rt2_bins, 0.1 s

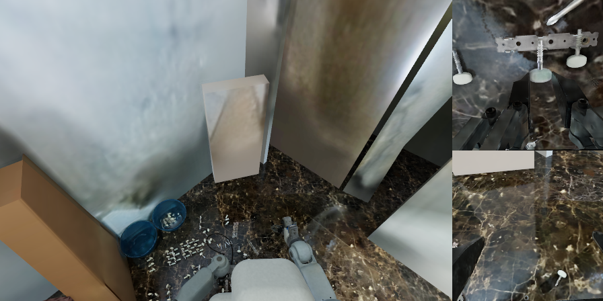R 552 -221 245, 82 10 -56, 13 -99 1, 101. L 282 134 38, -1 2 -100, -100 3 1, 21. Camera -55 69 1545, 67 1 -74, -3 -100 -3

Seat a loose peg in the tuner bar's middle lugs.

0 128 128 128 128 128 128 0 126 126 126 127 129 128 219
